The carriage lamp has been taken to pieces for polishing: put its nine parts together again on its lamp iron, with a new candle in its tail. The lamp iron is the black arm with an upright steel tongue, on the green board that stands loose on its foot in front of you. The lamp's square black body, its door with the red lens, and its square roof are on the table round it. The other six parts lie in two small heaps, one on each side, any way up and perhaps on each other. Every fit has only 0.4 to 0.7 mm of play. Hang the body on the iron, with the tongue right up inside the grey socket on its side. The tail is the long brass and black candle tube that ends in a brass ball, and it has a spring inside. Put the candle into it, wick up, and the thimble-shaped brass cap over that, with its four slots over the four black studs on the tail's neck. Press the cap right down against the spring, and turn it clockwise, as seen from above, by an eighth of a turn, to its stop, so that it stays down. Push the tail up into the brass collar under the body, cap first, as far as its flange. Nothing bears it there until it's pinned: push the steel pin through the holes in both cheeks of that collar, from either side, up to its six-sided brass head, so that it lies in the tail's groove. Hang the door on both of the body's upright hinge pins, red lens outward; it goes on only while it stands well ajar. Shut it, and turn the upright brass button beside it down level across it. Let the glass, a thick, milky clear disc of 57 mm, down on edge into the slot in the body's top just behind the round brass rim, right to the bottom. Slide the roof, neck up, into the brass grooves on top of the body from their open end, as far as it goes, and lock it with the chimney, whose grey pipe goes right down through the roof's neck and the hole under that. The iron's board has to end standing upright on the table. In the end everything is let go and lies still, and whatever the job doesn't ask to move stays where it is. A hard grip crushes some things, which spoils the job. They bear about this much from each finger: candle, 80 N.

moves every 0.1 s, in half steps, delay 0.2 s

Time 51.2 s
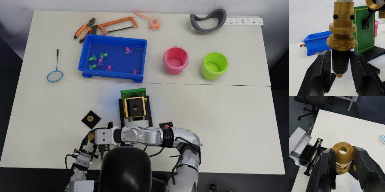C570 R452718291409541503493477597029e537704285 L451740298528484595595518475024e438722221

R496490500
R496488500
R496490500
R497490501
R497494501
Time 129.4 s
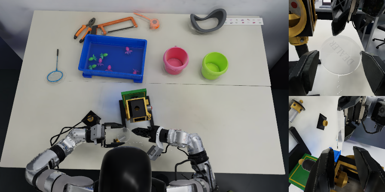C570 R491726298411541521457410497031e553721254 L482731294599510507507499400056e416703261

hold
hold
hold
hold
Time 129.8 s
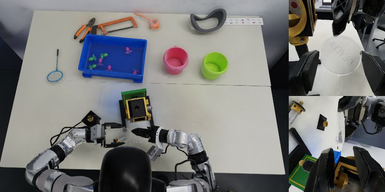C570 R491727297411541521458409498031e552721254 L482731294599510507507499400056e416703261

R489504502501498498500
R481508507
R477512509500498496500
R485514509500500493500
R489510507
R490508505
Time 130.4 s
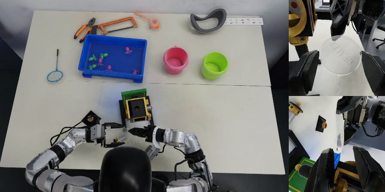C570 R487728298411542520457410497031e551722256 L482731294599510507507499400056e416703261

R489508507
R486508508
R487508509
R492506505501500498468
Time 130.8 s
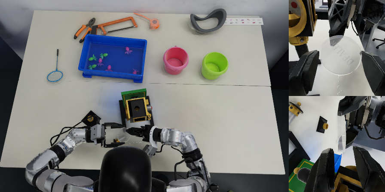C570 R485729298412543519456410497031e549723257 L482731294599510507507499400056e416703261

R498504503501500498468
R498500503500500500482
R500500504500500500491
R501500503500500500491
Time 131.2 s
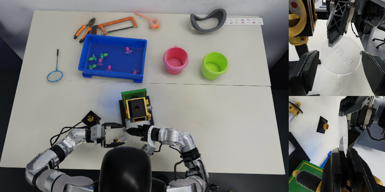C570 R484730299412544519455411497009e548723257 L482731294599510507507499400056e416703261

R501500503500500500491
hold
hold
hold
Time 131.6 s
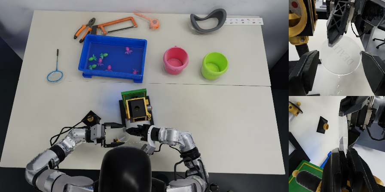C570 R484730299412544519455411497009e548723257 L482732295599510508508499400056e416703261

hold
L501500498500500500527
L500500500500500500527
L499500502500500500522
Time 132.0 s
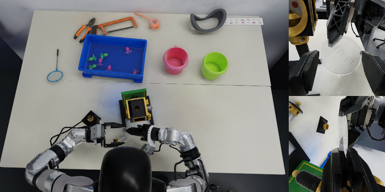C570 R484730299412544519455411497009e548723258 L482732295599510508508499400058e416703261

L499500502500498500505
L480500502
L464498501
L448488507500496500500
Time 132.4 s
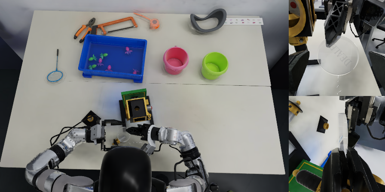C570 R484730299412544519455411498009e548723258 L482731294599510507507500400082e416703260

L443476516500492500500
R501498491500494496491 L464456531501486498500
R502498485500490488491 L487440544500482496500
R501496479499490487491 L502440546500484496500
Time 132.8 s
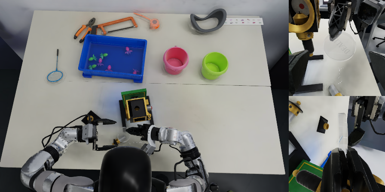C570 R484730299412544519455411497009e548723258 L474729295599511509509501400082e414700259

R500494469497486482491 L505440548500482496500
R503492462494480475491 L506438551500480496500
R501492468496482481491 L504452538499484497500
R500494462493482477491 L503462533499488497500
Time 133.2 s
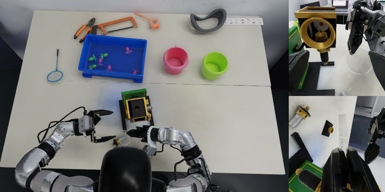C570 R485730296417554513445417493009e550720260 L473719303598509518518502402082e412694259

R503496457495480471491 L502466530498488499500
R504488456496476465491 L499474523498490499500
R506486457496478462491 L497486512
R508476469497482460491 L497496508
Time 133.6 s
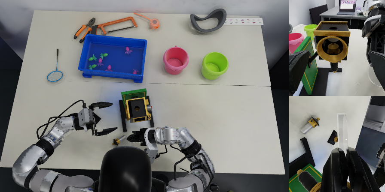C570 R485728290426567503433427486009e552716266 L474712308597508525524503403082e412691260

R508472479499486457491e492432566 L496496507
R508460498502492456491e486416571 L497496505
R511458509504498456491 L497496505
R507450519506502457491 L497498505
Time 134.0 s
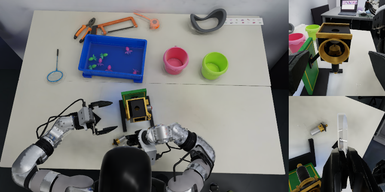C570 R486722287445583498419446475009e550706277 L474711309596508526526502403082e411690260

R508446529509504456491
R508442536511506457491
R511444538511508457491
R510442540510508459491
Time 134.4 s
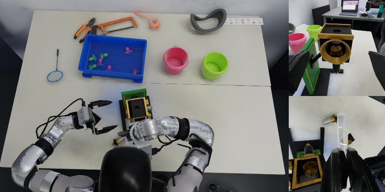C570 R487712290469595506409472469009e544687287 L474711309596508527527502404082e411690260

R509442541510508459491
R508442543511508460491
R507440545516508460491
R508446555523512472491
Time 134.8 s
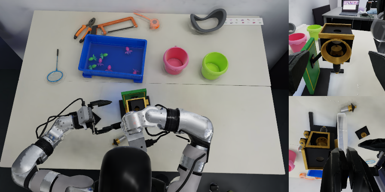C570 R487700297495598517405501468009e536664287 L474711309596508527527502404082e411690260

R505450563530512483491
R506470546522510495491
R499482542527508510491
R497494546531508522491e523480479
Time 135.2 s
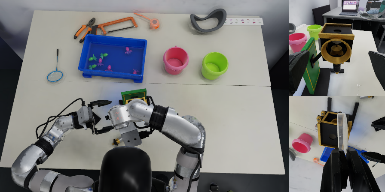C570 R488692304513595530406521472009e527651281 L474711309596508527527502404082e411690260

R495498549538508529491e531478477
R494504546537508531491
R496504536525506520491
R494498532523504519491
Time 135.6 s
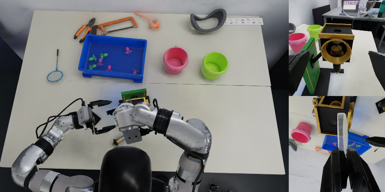C570 R488692310503589545403514478009e530648278 L474711309596508527527502404082e411690260

R494498532522506521491
R495498530523506519491
R494498525518504513491
R496500521512504510491
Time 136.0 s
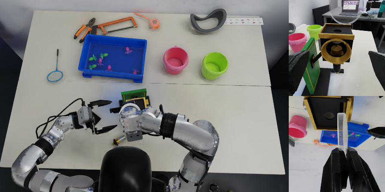C570 R487694313494584555402505481009e535648278 L474711309596508527527502404082e411690260

R498502518509504508491
R498502518510504506491
R498500518510502506491
R499494516508502505491
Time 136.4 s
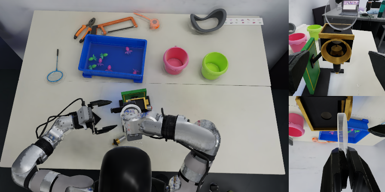C570 R487696315491581558402502482009e536649278 L474711309596508527527502404082e411690260

R499490513507502504491
R499486513505504503491
R499486513505504503491
R499486513505504503491
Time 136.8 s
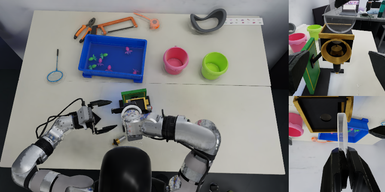C570 R487698315490580559402501482009e536650279 L474711309596508527527502404082e411690260

R499488513505504503491
R498490511505502503491
R497492508
R498494503
hold
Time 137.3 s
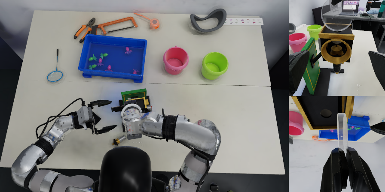C570 R487697316490579561401500483009e536650279 L474711309596508527527502404082e411690260

hold
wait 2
R499504497
R502506494
R502506494
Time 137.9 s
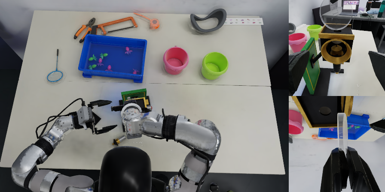C570 R487696317489578561401500483009e536650279 L474711309596508527527502404082e411690260

R500504496
R499504497
R499504497
R499504497
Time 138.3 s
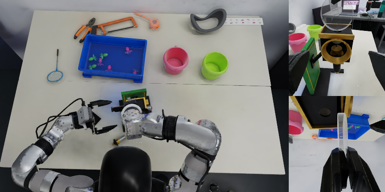C570 R487696316489578562401499483009e537650279 L474711309596508527527502404082e411690260

hold
R501506498
R500510500
R500514500
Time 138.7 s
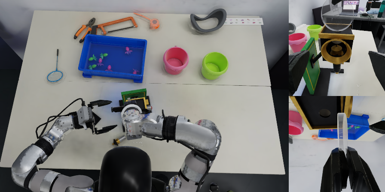C570 R487697316489578561401499483009e537650279 L474711309596508527527502404082e411690260

R500514500
R500514500
R500514500
R502510501
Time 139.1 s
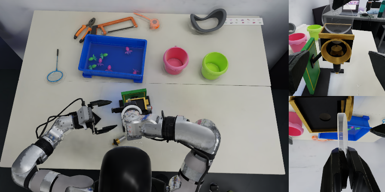C570 R487699316489578561401500483009e536651279 L474711309596508527527502404082e411690260

R500506500
hold
hold
hold
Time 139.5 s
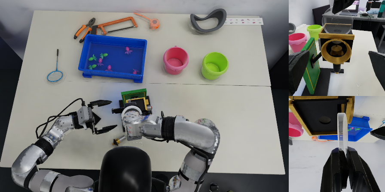C570 R487700316489578561401500483009e536651280 L474711309596508527527502404082e411690260

R502514501
R502524501
R500520500
R500518500
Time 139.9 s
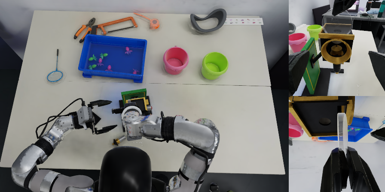C570 R487701316489578561401500483009e536652280 L474711309596508527527502404082e411690260

R499516502
R501518503
R502514501
R500514500
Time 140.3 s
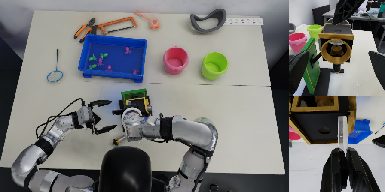C570 R487705316489578561401500483009e535653282 L474711309596508527527502404082e411690260

R500516500
R500516500
R500508500
hold
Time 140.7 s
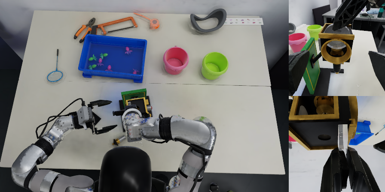C570 R487708316489578561401500483009e535654282 L474711309596508527527502404082e411690260

hold
hold
R502500501500500500517 L487518501498494503484
R502500501500500500517 L472536503495486508484
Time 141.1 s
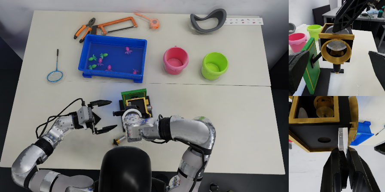C570 R487708316489578561401500483009e535655283 L474711309596508527527502404082e411690260

R500500500500500500512 L457556504491480514491
L448564503492478516500
L453560503493478515500
R502488489 L451560502492478516500
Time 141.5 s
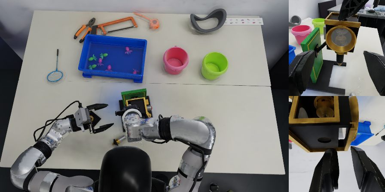C570 R487708316489578561401500483025e535655283 L469717310593513535535499406067e411690258

R505476482 L448564503490478515500
R503470476 L450564501490478515500
R503470473493504503500 L448566503490476515500
R504470472489506507500 L450568501489476517500
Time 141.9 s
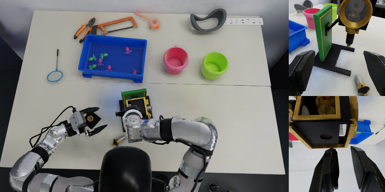C570 R487706315489578562401500483025e536653282 L460727311585523546548497412067e410691256

R503470473487508509500 L452566501489478514500
R501480479485512512500 L451566500488478516500
R500490488481516514500 L449570498488478516500
R500494496480518516500 L450568497488478516500
